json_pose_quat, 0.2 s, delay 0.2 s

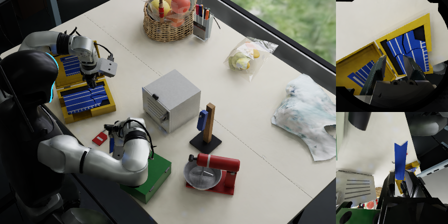R 216 -42 92, 3 61 -79, -83 46 33, 20. L 298 196 83, 13 14 -98, -70 -68 -19, 38. Camera -203 -794 1200, 42 49 -76, 77 -64 0
{"right": {"position": [0.216, -0.042, 0.092], "rotation": [0.162, -0.440, 0.838, 0.279], "gripper": 0.020}, "left": {"position": [0.298, 0.196, 0.083], "rotation": [0.089, -0.917, 0.388, -0.035], "gripper": 0.038}}

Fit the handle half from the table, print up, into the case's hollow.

{"right": {"position": [0.218, -0.036, 0.140], "rotation": [0.291, -0.395, 0.726, 0.481], "gripper": 0.008}, "left": {"position": [0.296, 0.175, 0.099], "rotation": [0.146, -0.784, 0.578, -0.172], "gripper": 0.037}}
